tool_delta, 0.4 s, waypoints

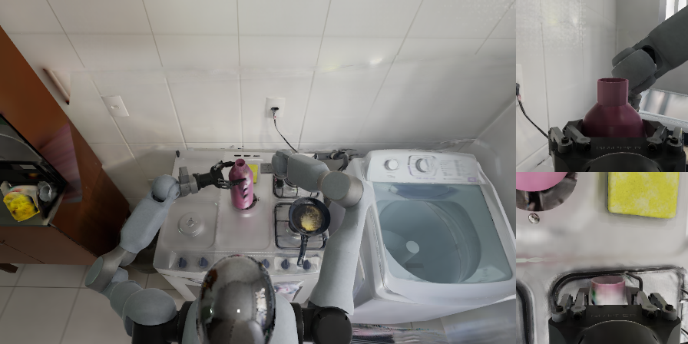R 120 1166 734, 1 95 30, 0 -30 95, 45. L -48 938 644, 93 9 36, 36 0 -93, 81. Camera 1190, 2 83 56, 100 -2 0

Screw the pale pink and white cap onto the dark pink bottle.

R499502493500500500455 L500500500500500500459
